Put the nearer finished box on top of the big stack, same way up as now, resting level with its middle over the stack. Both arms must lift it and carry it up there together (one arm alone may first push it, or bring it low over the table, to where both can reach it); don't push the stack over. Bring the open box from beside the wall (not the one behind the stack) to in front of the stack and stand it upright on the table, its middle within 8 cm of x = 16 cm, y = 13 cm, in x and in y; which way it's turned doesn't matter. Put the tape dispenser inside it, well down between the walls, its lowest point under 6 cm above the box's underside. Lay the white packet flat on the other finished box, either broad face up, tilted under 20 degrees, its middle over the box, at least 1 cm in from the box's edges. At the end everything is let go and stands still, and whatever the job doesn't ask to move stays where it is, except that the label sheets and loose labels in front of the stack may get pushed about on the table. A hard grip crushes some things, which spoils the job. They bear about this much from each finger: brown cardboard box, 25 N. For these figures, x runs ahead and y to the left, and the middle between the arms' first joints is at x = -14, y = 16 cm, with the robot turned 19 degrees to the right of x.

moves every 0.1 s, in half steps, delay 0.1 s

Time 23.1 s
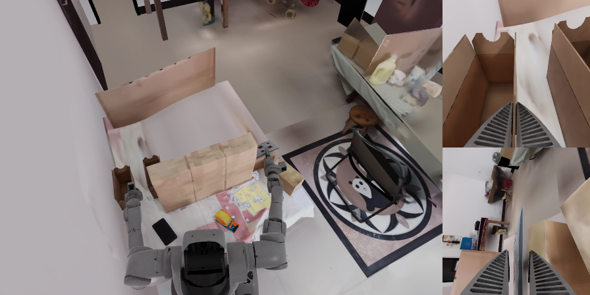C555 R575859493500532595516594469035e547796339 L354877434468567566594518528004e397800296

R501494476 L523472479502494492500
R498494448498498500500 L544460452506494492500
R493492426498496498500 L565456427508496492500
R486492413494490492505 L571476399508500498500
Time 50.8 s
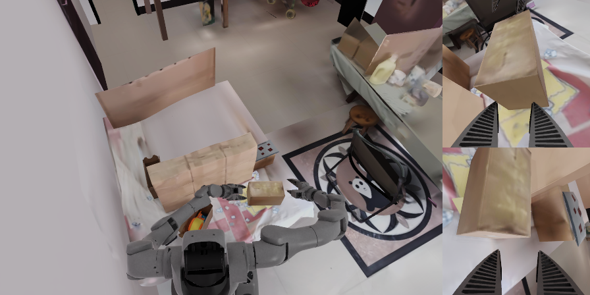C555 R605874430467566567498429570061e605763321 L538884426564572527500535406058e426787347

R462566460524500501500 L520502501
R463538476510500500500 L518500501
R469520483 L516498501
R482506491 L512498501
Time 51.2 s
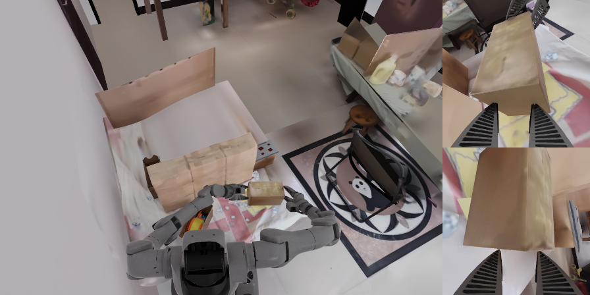C555 R598882426467559574499421562061e603769317 L542884426564571527500535406058e430786348

R490504494 L506498500
R494504496
R498504496
R498504496
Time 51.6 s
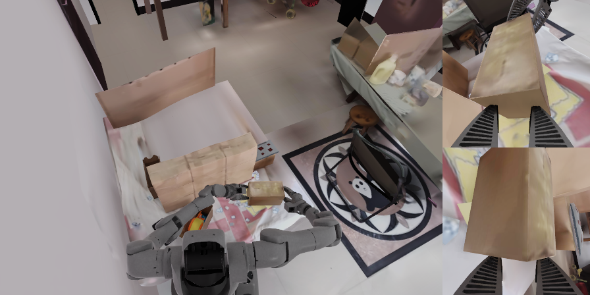C555 R597882425467559574499421562061e604768316 L543884426564571527500535406058e431786348

R498504496
R498504496
R498504496
R498502496
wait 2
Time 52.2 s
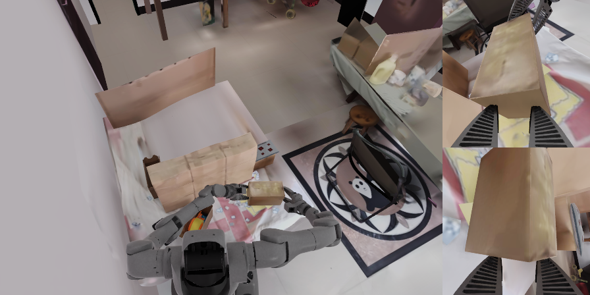C555 R597883425467559574499422562061e604768316 L543884426565571527500535406058e431786348

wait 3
R498500500 L502500500
R496500500 L504500500
R494500500 L504500500
R494500500 L504500502
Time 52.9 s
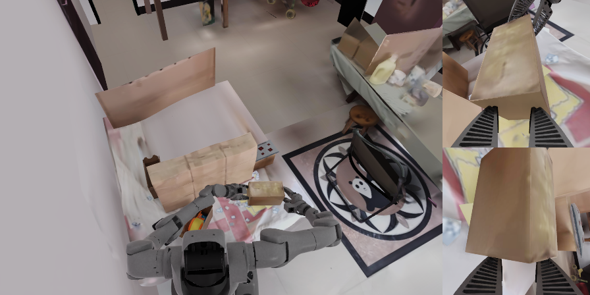C555 R597883425467559574499422562061e604768316 L544884426565571527500535406058e431786348

R492500500 L506502502
R492500500 L506500500
R492500500 L506500498
R486490505500498502500 L502488498500498498500
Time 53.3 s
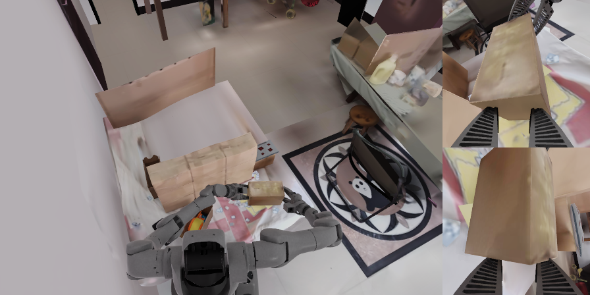C555 R596883425467559574498421562061e604767316 L544884426564572527500535406058e431786348

R482478509500494502500 L498476498500496496500
R469448523500486502500 L488446495501490488500
R456420534500478502500 L478424495501486482500
R446400544502474504500 L472412491501484480500
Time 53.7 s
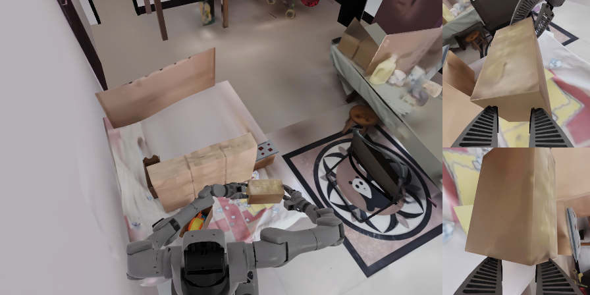C555 R594876428464560572494422562061e606764317 L542877426566569531507536407059e426789344

R444394545500474504500 L473406487501484480500
R442392543500474504500 L475404485503484480500
R442390541502472504500 L477404485505484480500
R448390538502474504500 L479402485505484480500
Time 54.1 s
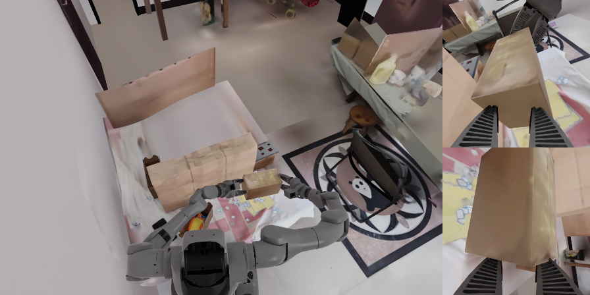C555 R586857437452560564484422561061e607758321 L536857426570559541523536410059e415796332

R448390536502476504500 L481402487505486480500
R453390530502478502500 L486402489505488482500
R457388528502480502500 L490402492505490484500
R463384524502484504500e495488526 L494398494505492486500
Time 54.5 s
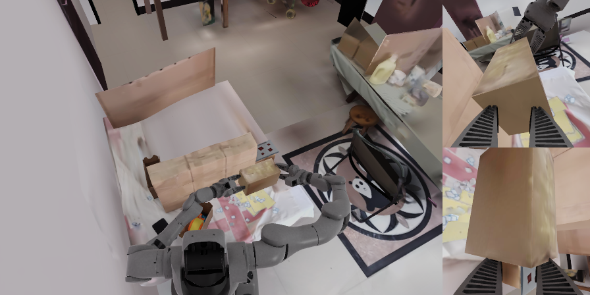C555 R579836443443560556475422558061e606754328 L532836425572548550536536414059e410800322

R465384520502484504500e497488522 L494396496504492490500
R472402501498488502500 L498396492502494490500
R474388507500490502500 L502392494504496490500
R482380507502490502500 L504390496504498490500
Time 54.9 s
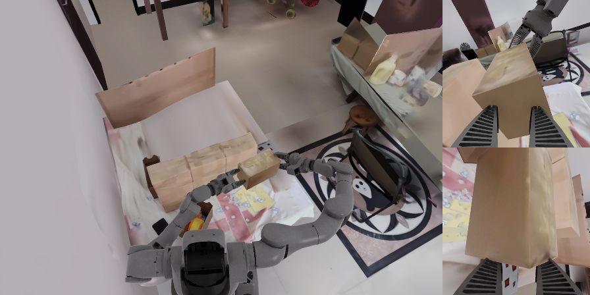C555 R575815447438560551471423556062e606750333 L530816424572541555543536417059e411800320

R484380505504490502500 L506388496504498490500
R484378505504492502500 L506386496504498492500
R484380505504492502500 L506388496504500492500
R484384507504492502500e495486520 L506390498506500490500
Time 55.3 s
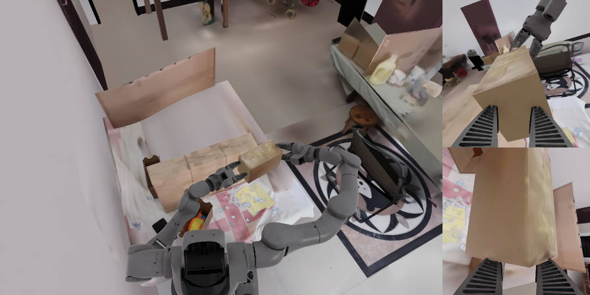C555 R574793448436560548469423555062e606744335 L530794424573536558547536419059e414799326

R482388509504492502500e491488526 L502392500506500490500
R471420511 L492408506504502492500
R463422518 L481418513504504492500
R453428526 L467436524504506492500
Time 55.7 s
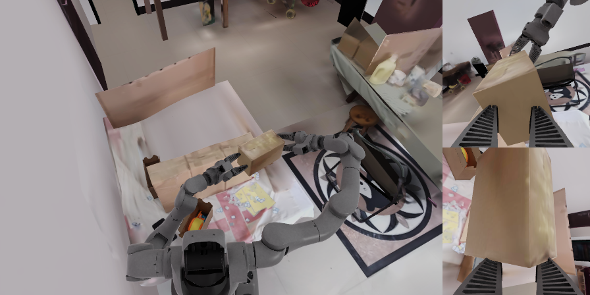C555 R572774450435560547468422554062e605740338 L529775425575530559549536420059e415796333

R444440531504500502500 L458450532504506494500
R438460533502502500500 L454472540504506496500
R438474533502504500500 L452484542504508496500
R449482524 L460494532502508498500
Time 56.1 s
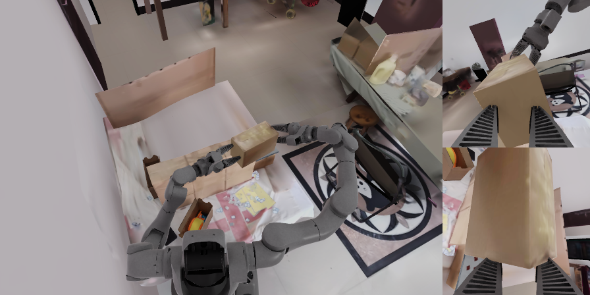C555 R563766456436560548469422555062e605738340 L519766432578525557548535419059e411793335

R449490524502502502500 L461502530502508498500
R441496529502504502500 L452504538502508498500
R434498531502504502500 L448510542502508498500
R453496518 L469506527502506500500
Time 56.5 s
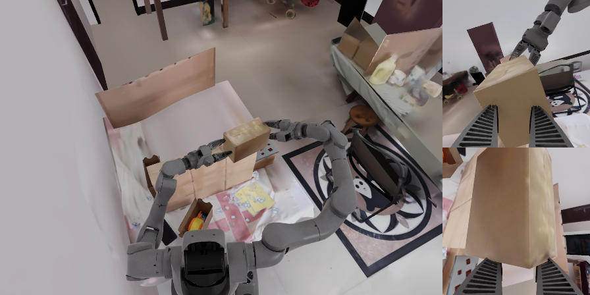C555 R554765462438560551471422556062e605737340 L510766440581523553544535417059e405792334

R453500518502500502500 L469508527502506498500
R441502525502502502500 L456508534502510496500
R433504527500504502500 L450512542502510498500
R453500514e491516514 L473506523e469478511
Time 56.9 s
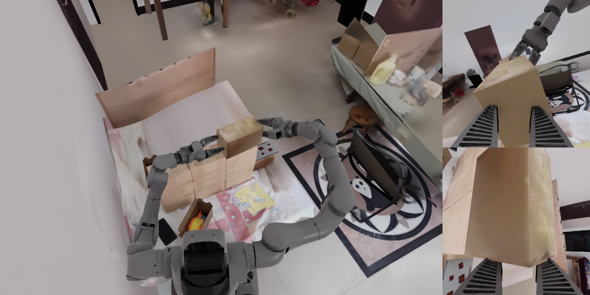C555 R546767467440559554473422556062e604738342 L501768447584522550541535416059e401790335

R459508510e489520512 L479510517e470480505
R456532508498500502500 L477520517500506500500
R455522510 L477520517502506498500
R466518502 L488518507
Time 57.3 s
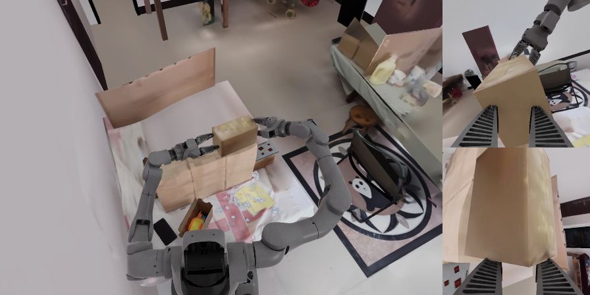C555 R541769471442560555475422557062e603740344 L495771452585521548539536415059e396786336

R476520499 L498520500e484494493
R480520495 L500520496e482492493
R480514495 L498520498
R480510495 L500516498
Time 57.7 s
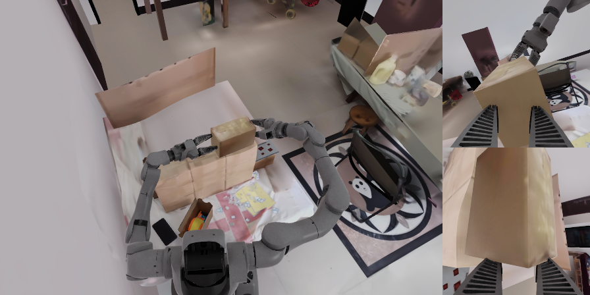C555 R539774472442560556475422558062e602741344 L494775453586520547538536415059e394786335

R482508495 L504512496
R482508495 L504512496
R482508493e498518498 L504512496
R482508493e496518498 L504512496e490494498
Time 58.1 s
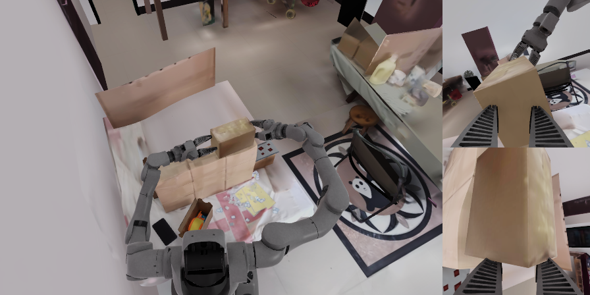C555 R539775472442560556475422557062e602742344 L493777453586520547538536415059e393786334

R480518491 L506510496e490494500
R480506493 L504506496
R482500493 L504500494
R482498493 L504498494
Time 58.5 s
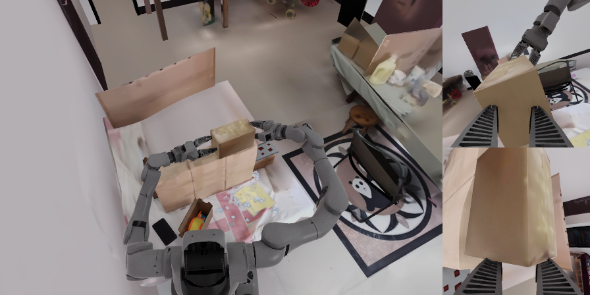C555 R539777472442560556475422557062e602744344 L493779453586521547538536415059e392785334

R484498495 L504498494
R484498495 L506498494
R484498493 L506498494
R484498493 L506498494
R484498493 L506498494
R484498493 L504498494
R484498493 L504498494
R484498493 L506498496
R484498493 L506498496
R492496496 L496496490500498500500
R500496500 L489496485500496500500
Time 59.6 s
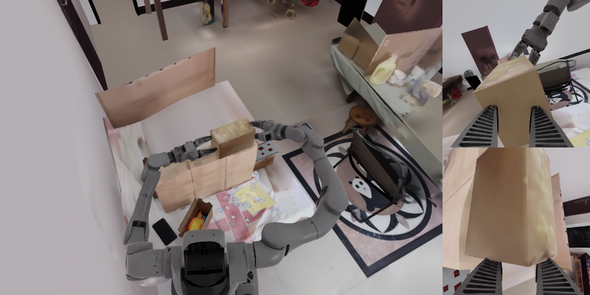C555 R539777472442559556475422557062e602744344 L493779452586521548538536415059e392786333

R520488501 L469494477498484498500
R540478502 L457492468498474498500
R550468492 L462496460498470500500
R551460480 L468496460498466500500
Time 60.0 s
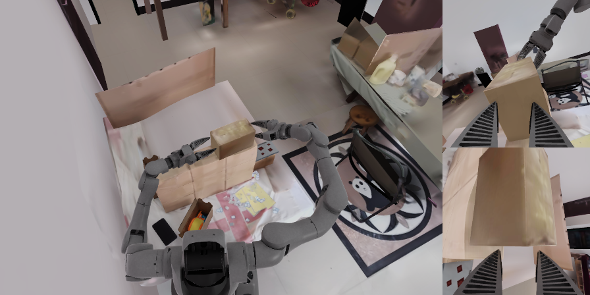C555 R546775471441560554474422557062e601743345 L486775447577520561552537423059e391790323

R541466482 L479498469498474500500
R529474485 L489500475496482500500
R512484493 L492502490498490500500
R504490498e500508498 L500504494
